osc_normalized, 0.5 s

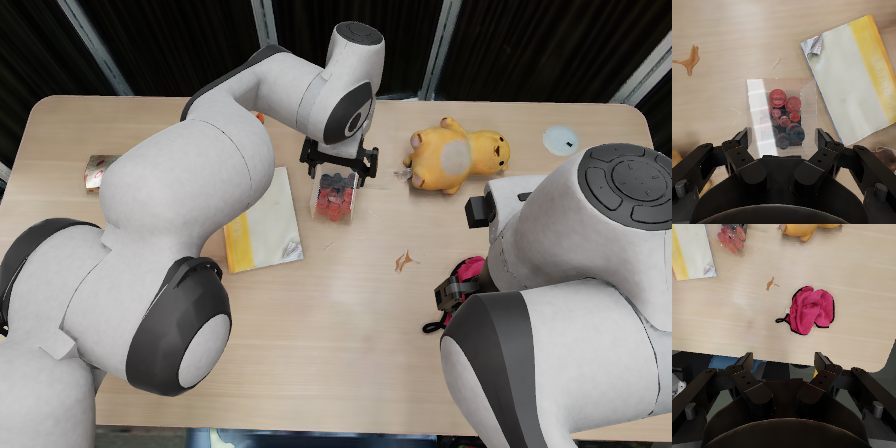R 334 -243 310, 0 0 -100, 16 -99 0, 85. L 627 -33 65, -21 10 -97, 16 98 7, 85. Camera 189 -66 904, 38 3 -93, 5 -100 -1

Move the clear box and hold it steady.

[0.000, 0.000, 0.000, 0.000, 0.000, 0.000, -1.00, 0.002, 0.004, -0.004, -0.013, -0.002, -0.001, -1.00]
